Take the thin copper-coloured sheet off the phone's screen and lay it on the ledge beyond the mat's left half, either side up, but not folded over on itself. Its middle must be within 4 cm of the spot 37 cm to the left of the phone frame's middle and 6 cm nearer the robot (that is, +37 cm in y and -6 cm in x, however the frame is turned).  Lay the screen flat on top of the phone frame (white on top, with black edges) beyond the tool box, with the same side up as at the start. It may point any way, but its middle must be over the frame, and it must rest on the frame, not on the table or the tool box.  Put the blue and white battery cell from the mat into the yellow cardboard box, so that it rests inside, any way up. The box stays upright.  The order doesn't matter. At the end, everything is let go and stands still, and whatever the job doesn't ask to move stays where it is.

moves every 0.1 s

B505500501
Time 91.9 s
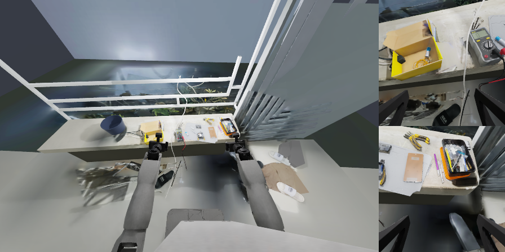C551 R588686363506562579599484505089e583653212 L444686362492562578599515498089e452653211 E500551

R502497501 L498502499 B510500501
R502497501 L498502499 B515499501
R501498501 L498502499 B518499501
L498502499 B519499501
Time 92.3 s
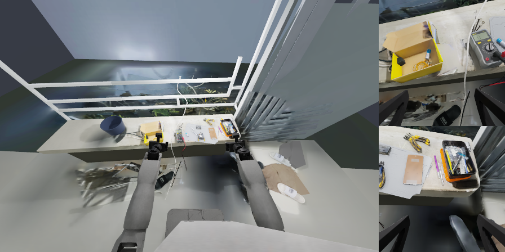C551 R585685360507562579599484504089e580652209 L441686361493562578599515497089e448652209 E500551

L498501499 B520499501
B520499501
B520499500
B520498500
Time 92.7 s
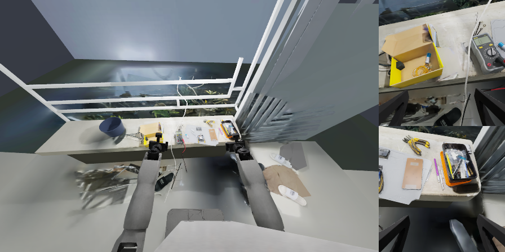C551 R584685360508562578599484503089e578652209 L440686361493562578599515497089e446652210 E500551

B520498501
B520498501
B519498501
B519499501
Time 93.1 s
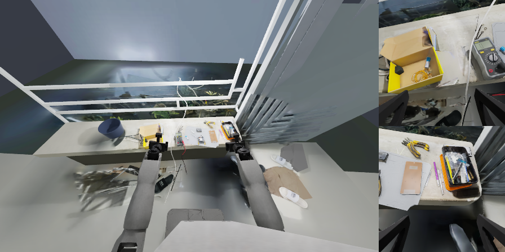C551 R589685356509562578599484502089e580652205 L445686359494562578599515495089e449652208 E500551

B519499501
B520499500
B520498500
B520498501
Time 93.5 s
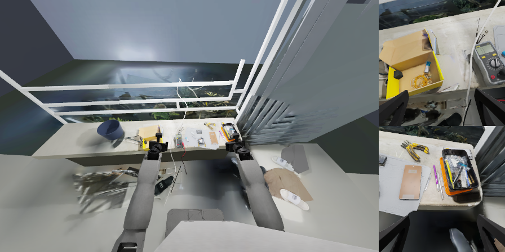C551 R586686359507562579599484504089e582653208 L443686358492562578599515498089e450653207 E500551

B520498501
B520498501
B520499501
B520499500
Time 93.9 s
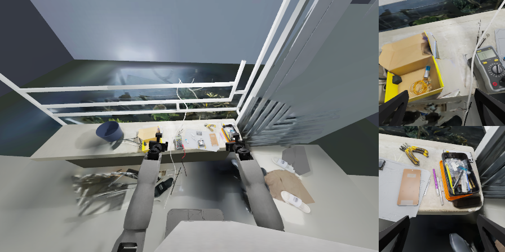C550 R586683363507562578599484503089e580650211 L443684363493562578599515497089e449650212 E500551

B520499500
B519499501
B519498501
B519498501
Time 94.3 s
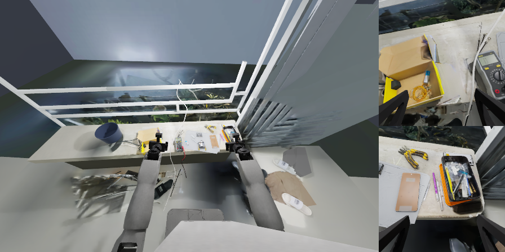C551 R588684359507562579599484504089e582652208 L444685359492562578599515497089e451652208 E500551

B520498501
B520498500
B520499501
B520499501
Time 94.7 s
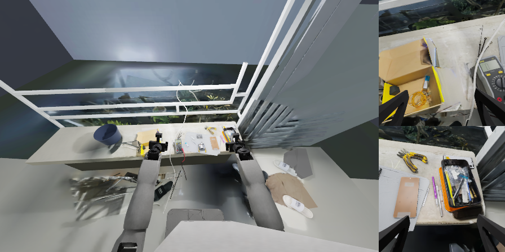C551 R584687362506562579599484505089e580654210 L440687360492562578599515498089e448654209 E500551

B520499501
B520498500
B520498500
B519498501
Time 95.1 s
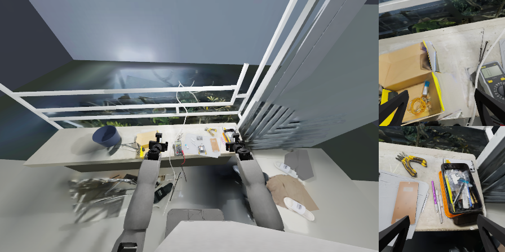C551 R587685359507562578599484504089e581653207 L443686359493562578599515497089e449653208 E500551

B519498501
B519499501
B520499501
B520499500
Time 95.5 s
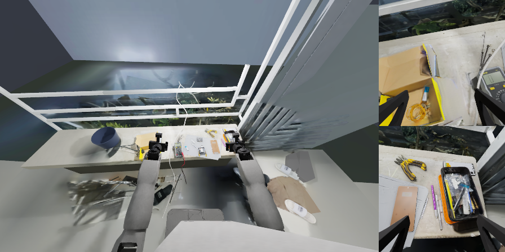C550 R586685363507562579599484504089e580653212 L442686363492562578599515497089e449653212 E500551

B520499500
B520498501
B520498501
B520498501
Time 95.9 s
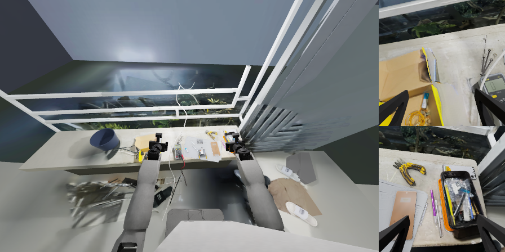C550 R585682364507562578599484504089e579649213 L441683364493562578599515497089e448649213 E500551

B520498501
B519499500
B519499500
B519499501
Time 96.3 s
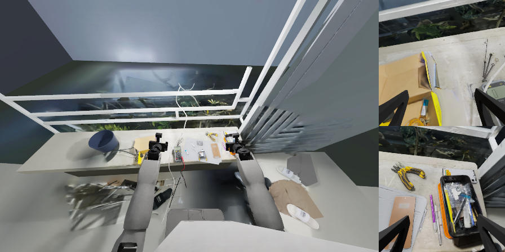C551 R586683362507562578599484504089e580651210 L442684362493562578599515497089e448651211 E500551

B520498501
B520498501
B520498501
B520498500
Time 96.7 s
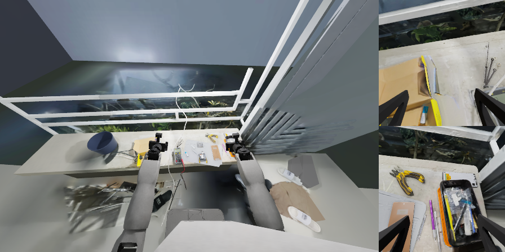C551 R586686360508562578599484503089e579653209 L442686362493562578599515496089e448653210 E500551

B520499500
B520499501
B520499501
B519499501
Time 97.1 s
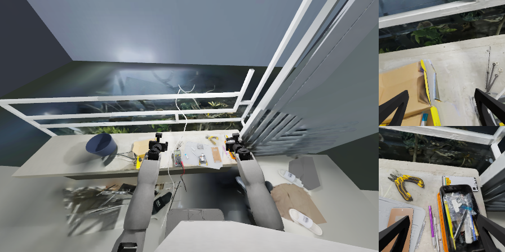C551 R585685359508562578599484503089e579652207 L442686359493562578599515497089e447652208 E500551

B519498501
B519498500
B520498500
B520498501
